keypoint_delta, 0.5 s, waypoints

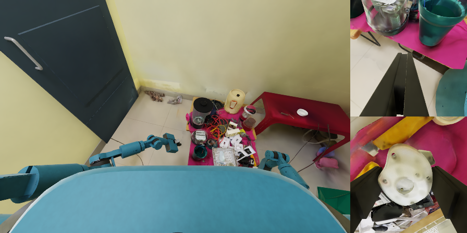R 650 1010 220, 0 100 0, -69 0 -73, 51. L 34 918 394, 64 74 19, 27 1 -96, 0. Base. Camera 1095, 0 80 60, 100 0 0

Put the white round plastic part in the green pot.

R501473500494500494505500505 L500500500500500500500500500 B500500500
